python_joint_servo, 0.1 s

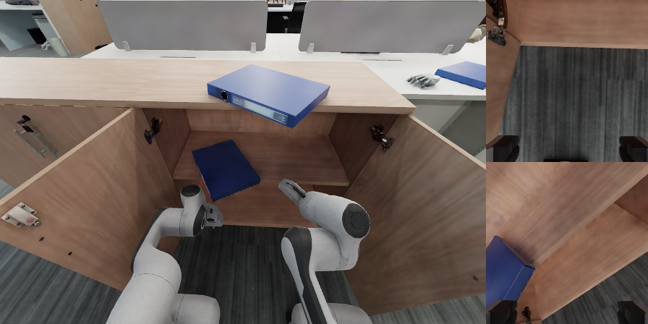R joints 0 -64 12 -148 21 126 84, 322 -133 592, 65 22 -73, -37 -75 -56, 78. L joints 0 -40 0 -158 -1 117 44, 323 250 334, -2 -1 -100, 2 -100 0, 78. Camera -59 38 1168, 70 4 -71, 5 -100 0
right.servo_j([0.004, -1.120, 0.207, -2.578, 0.371, 2.207, 1.460])
right.gripper.move(0.078)
left.servo_j([0.007, -0.692, -0.005, -2.751, -0.009, 2.038, 0.772])
left.gripper.move(0.078)

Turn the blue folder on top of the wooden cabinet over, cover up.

right.servo_j([-0.074, -1.163, 0.311, -2.518, 0.424, 2.301, 1.665])
